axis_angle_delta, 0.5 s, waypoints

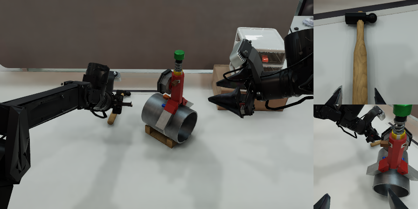R 426 -137 261, 39 82 -42, 90 -43 0, 63. L 623 153 55, 70 -11 -71, -16 -99 -1, 34. Camera -43 1 606, 77 0 -63, 0 -100 0

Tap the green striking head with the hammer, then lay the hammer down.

right position: 0.0 0.0 0.0; rotation: -0.21 0.85 0.47 0.2; gripper: 6.4
left position: 2.7 -0.2 -2.6; rotation: 0.61 0.80 0.01 0.9; gripper: 3.3
